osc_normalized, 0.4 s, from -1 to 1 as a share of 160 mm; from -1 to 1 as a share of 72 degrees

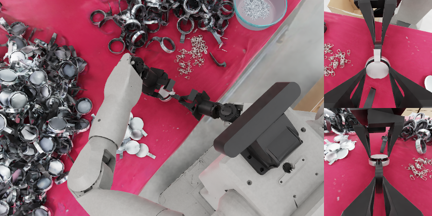R 384 -99 41, 82 31 -47, 36 -93 1, 17. L 460 -70 51, -51 -25 -83, -37 93 -5, 55. Camera 157 208 1398, 18 -16 -97, -68 -73 -1

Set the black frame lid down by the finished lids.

[0.002, -0.001, -0.001, 0.000, 0.000, 0.000, 1.00, -0.003, 0.003, -0.017, 0.000, 0.000, 0.000, 0.03]
